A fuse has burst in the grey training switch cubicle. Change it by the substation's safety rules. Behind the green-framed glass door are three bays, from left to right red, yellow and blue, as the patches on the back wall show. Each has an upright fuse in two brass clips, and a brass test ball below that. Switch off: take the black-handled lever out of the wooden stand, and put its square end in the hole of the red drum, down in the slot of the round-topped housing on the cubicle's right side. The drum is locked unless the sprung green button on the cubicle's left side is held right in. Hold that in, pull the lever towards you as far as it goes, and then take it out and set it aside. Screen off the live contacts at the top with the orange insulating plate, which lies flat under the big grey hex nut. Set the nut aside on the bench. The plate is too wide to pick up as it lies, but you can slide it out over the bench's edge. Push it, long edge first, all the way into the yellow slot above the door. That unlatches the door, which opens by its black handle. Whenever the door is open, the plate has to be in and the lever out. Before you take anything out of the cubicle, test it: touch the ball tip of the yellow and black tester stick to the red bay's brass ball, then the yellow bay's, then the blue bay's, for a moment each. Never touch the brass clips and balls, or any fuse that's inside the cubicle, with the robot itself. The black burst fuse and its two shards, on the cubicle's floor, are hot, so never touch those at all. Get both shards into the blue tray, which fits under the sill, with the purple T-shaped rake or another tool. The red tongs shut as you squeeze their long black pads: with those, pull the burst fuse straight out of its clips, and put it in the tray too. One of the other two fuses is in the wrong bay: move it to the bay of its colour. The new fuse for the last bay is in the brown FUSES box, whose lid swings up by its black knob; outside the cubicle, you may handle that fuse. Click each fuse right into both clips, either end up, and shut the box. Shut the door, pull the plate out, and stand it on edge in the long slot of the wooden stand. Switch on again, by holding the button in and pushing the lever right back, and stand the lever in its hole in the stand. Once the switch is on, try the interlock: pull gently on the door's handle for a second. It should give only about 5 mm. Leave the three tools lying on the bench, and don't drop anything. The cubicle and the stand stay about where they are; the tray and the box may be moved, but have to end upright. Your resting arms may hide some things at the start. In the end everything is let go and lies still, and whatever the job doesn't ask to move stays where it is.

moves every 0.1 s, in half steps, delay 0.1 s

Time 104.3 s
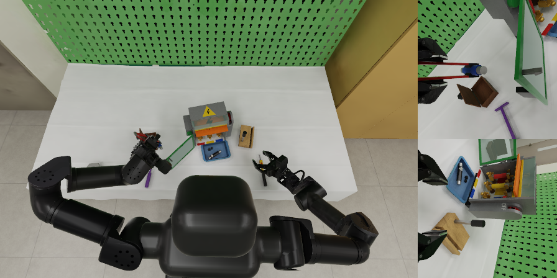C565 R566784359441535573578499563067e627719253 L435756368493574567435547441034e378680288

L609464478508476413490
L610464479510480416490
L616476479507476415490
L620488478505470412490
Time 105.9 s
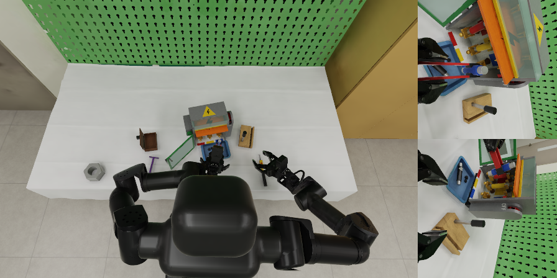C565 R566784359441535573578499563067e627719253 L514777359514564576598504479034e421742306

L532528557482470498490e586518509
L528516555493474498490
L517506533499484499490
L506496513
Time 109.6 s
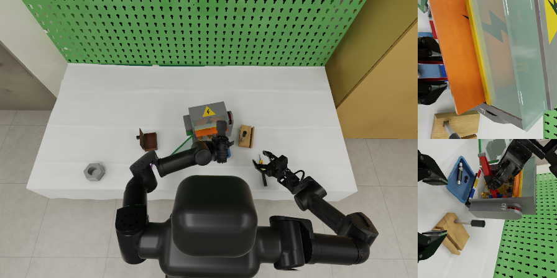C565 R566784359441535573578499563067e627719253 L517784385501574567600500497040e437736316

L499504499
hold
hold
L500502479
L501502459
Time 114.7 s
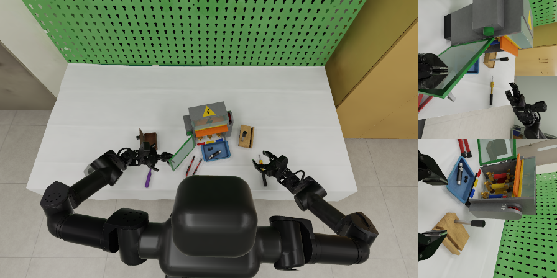C565 R566784359441535573578499563067e627719253 L459777354588542523525501403000e375710277

L598498444499474499500
L603500456499474499500
L610498473497476497500
L616496485497476497500
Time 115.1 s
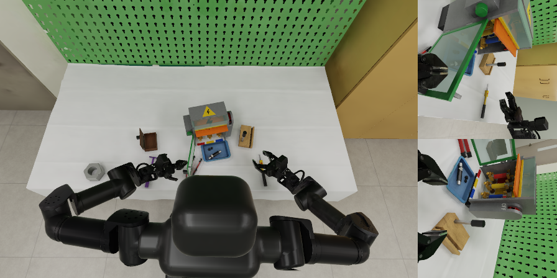C565 R566784359441535573578499563067e627719253 L480777346579543544548501412000e377714276

L614492505500474497500
L612492517500474497500
L607492536502472496500
L603486552502466496500
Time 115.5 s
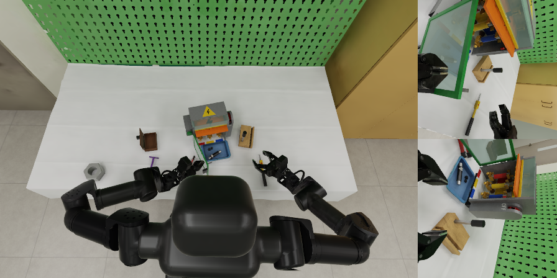C565 R566784359441535573578499563067e627719253 L501778349567543560566501425000e388729285

L590488567502456496500e611598546
L582486577503450497500e627596537
L568494582499446496500
L559494587500446494500
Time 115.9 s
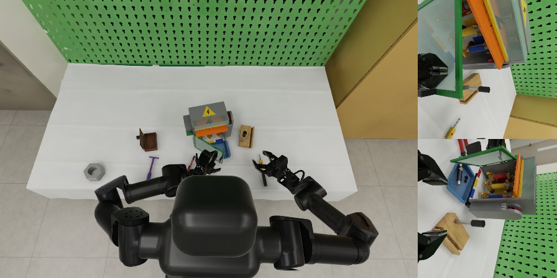C565 R566784359441535573578499563067e627719253 L515777365541542581589502454000e410745293

L541494584500452497500
L530496578500458497500
L515494565500468497500
L507492547501478499500
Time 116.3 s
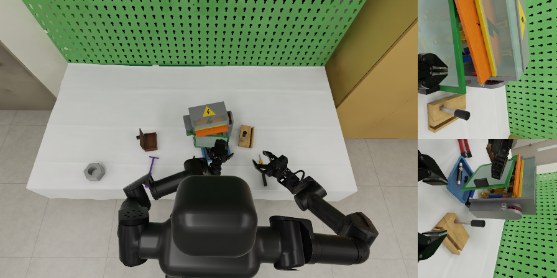C565 R566784359441535573578499563067e627719253 L520777378518543589598501480000e430752297

L501492537501484499500
L500494533501488499500
L498494531501488499500
L498494531501486499500
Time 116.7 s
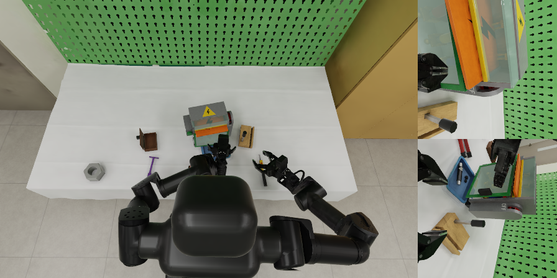C565 R566784359441535573578499563067e627719253 L521777384508542590600501491000e438753299

L500492521501492499500
L499492511
L498494507
L498496507
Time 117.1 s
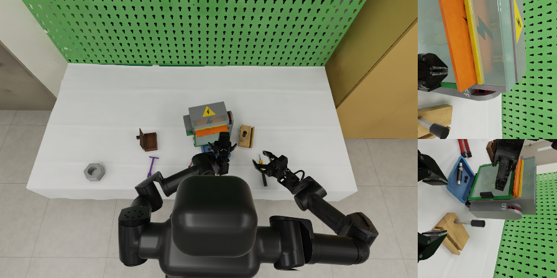C565 R566784359441535573578499563067e627719253 L521777387504542591600500495000e441752300

L497496505
L497496505
L498496504
L500496503
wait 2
R488496505507498493500 L496486474
R477492507516496488500 L494472446
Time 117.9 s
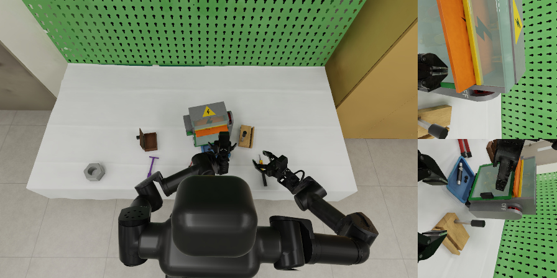C565 R565784359441535573577497563067e627720253 L520776387504542591600500496000e440753299

R457482512528492480495 L464480427
R445476517535490474495 L433492423
R431468522546486467491 L394506436
R422466524552484462494 L381514448
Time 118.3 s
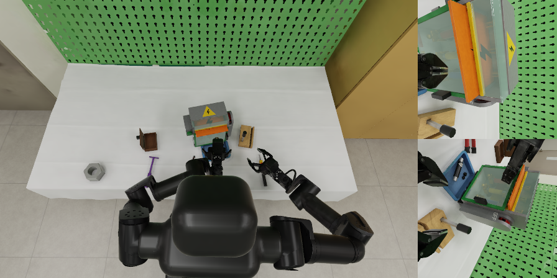C565 R557781362442528577570470564062e625724255 L511771375504541591600500496000e428753294

R414464526555484459490 L369516456e382488423
R412460528558484456493 L371518455e386476417
R412458528559484458490 L366522459494498503500
R413458529559482458493 L366522467491498502500
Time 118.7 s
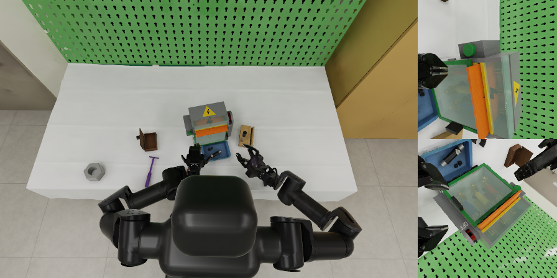C565 R540774367440516579546426550052e620732260 L485772367504541591600499495000e405749281

R415462528556484458491 L366520488486496502500
R419462530555486459494 L364524504480494502500
R429466523546486467492 L366520524479494503500
R441472521540488472495 L368522532476492503500
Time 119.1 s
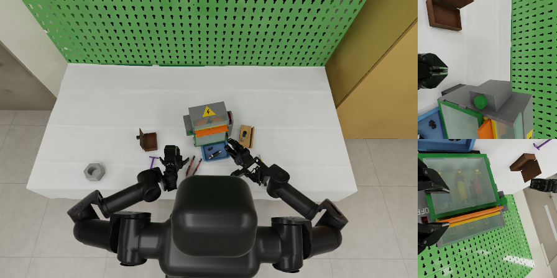C565 R524767371434504575515403519042e614738267 L459776367503551586600498498000e386734274

R458480516529492479495e476518521 L366520539476490503500e458432492
R467484511521494484500e479514516 L366516542476492503500
R484492506510498493500 L367520541476492503500
R494496505 L366518542476490503500
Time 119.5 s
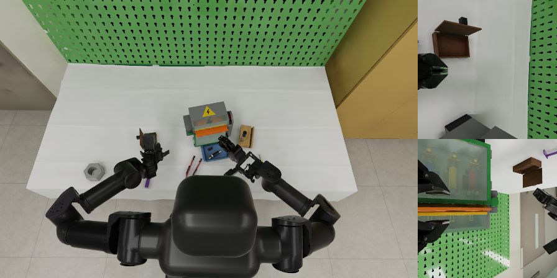C565 R516764374430500572500400500037e610741272 L434781374499567575600498503000e378720273

L369516542474490501500
L373514544477490502500
L396508537482492500500
L423506528486494499500
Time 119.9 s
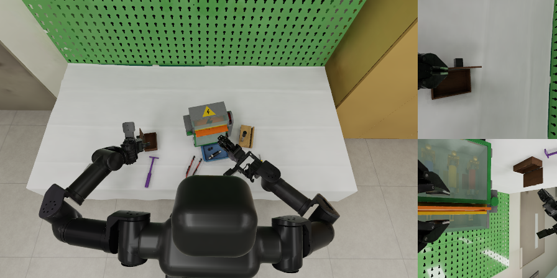C565 R515764374430499572500400499036e609741272 L408786382494579561600500509000e377715276

L464502516493496498500
L490500507
L504504496
L503506495
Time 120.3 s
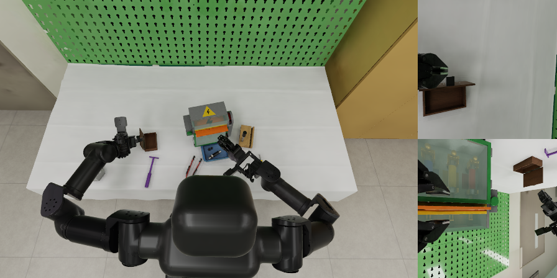C565 R515763374430499572500400499036e609741272 L401785385493581558599500511000e377715279

L503506495
L503506495
L503506497
L502506496
L500504497
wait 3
R489500512 L504526499
R478500523 L506552497
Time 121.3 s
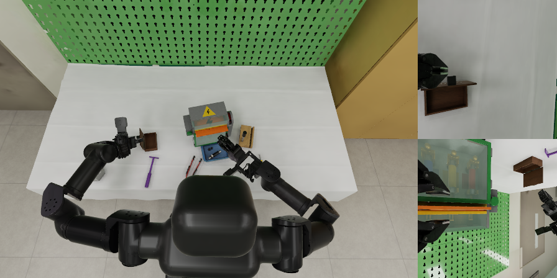C565 R515764375430500572500400499036e608742273 L401787385493581558599500511000e378716279

R470496530500500500493 L517566495
R469496531500500500493 L523562498
R470496530500500500492 L540536502
R472498528500500500495 L552512504
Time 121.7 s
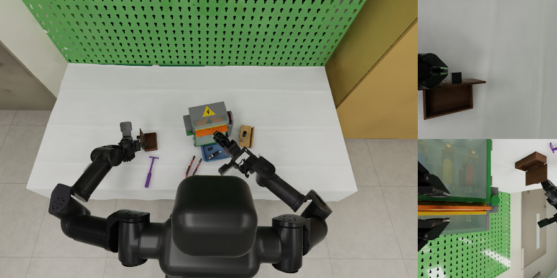C565 R510763380431500572500400500030e604744277 L404797385493582557599501511000e381721280

R483498518 L560502510
R494498505 L563504513
R500502500501500499473 L560516510
R499502499501500499473 L556524509
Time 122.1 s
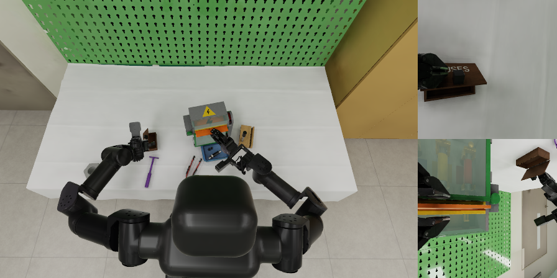C565 R507763383431499572500400499021e601745280 L415800386493582557599500511000e384727283

R504502480500500500484 L545532508
R508500461500500500495 L536536508
R513502451500500500494 L524532506
R513500451500500500494 L515526505
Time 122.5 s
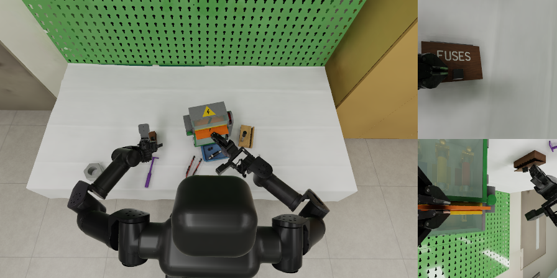C565 R507763379431499572500400499006e603744277 L423806387494582557599500511000e389732285

R514500444 L507514505
R515500436 L503504503
R515500430
R515500427
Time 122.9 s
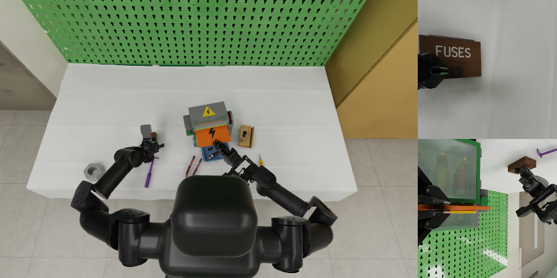C565 R511763365431500572500400499006e610742267 L424808387494581558599500511000e391734286

R520500426497502503494
R525500426494502505494
R542498451478510520494
R559494479464516532494
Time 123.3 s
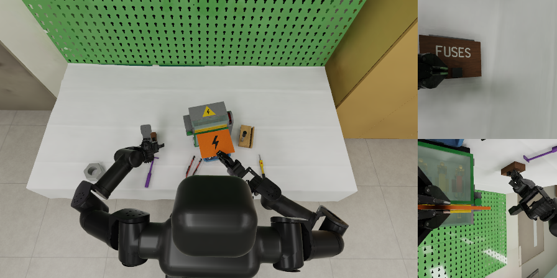C565 R515763353432500574504400504006e616737259 L424808387494581558599500511000e391734286

R576488489454522541494
R586488488448526547494e538448452
R591488485445526549494e539436457
R591490485443526551494
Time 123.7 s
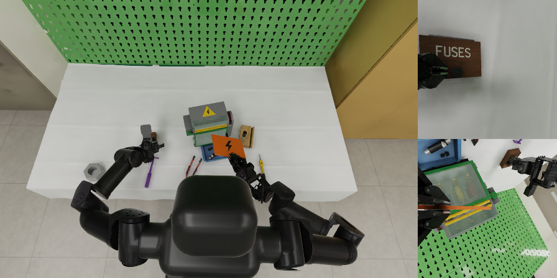C565 R531761351444509583538414535006e623728251 L424808387494581558599500511000e391734286

R592490495448532550494
R592490504451538547494
R592492519454546544494
R592492533458550540494
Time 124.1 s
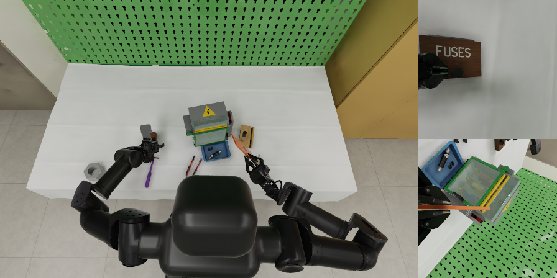C565 R551760352462524589576453545006e630712249 L424808387494581558599500511000e391734286

R590490537458552540494
R591488542461554540494
R585488547461554538494e501494510
R584492551460554536494
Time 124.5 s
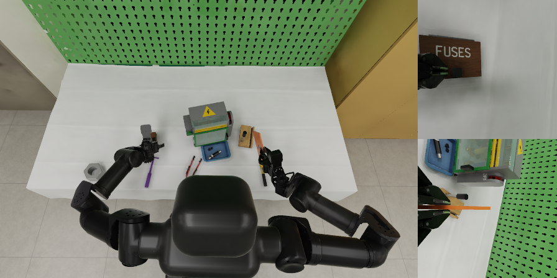C565 R570761359487547588598492519006e632705252 L424808387494581558599500511000e391734286

R551494569469542522494
R506490570483518508494
R475492592480514507495
R467506616472516501495
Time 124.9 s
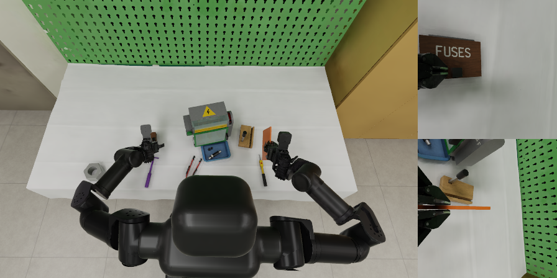C565 R579764369502567574600505493006e626718261 L424808387494581558599500511000e391734286

R445510633473510500495
R439512630473508497495
R447520620472508496495
R464530580485504498495
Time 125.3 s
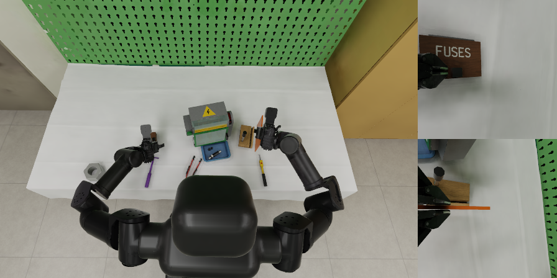C565 R570771392509582556599501483006e608731290 L424808387494581558599500511000e391734286

R482538540494502500495
R499532511
R500510503
R501496504
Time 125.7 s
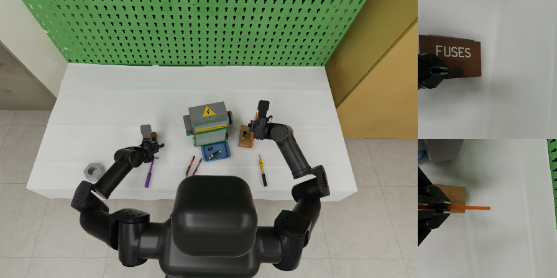C565 R566777400510585551598500482006e599730300 L424808387494581558599500511000e391734286

R501496501
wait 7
R501506501
R503512503
R500512500
